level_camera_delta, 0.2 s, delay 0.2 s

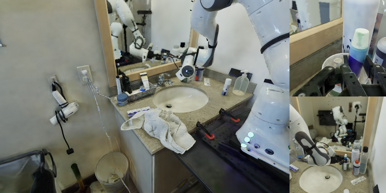R 342 398 1087, 29 27 92, 96 -1 -30, 30. Camera 523, -1 52 85, 100 3 0

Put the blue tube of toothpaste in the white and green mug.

R500505502502500499470
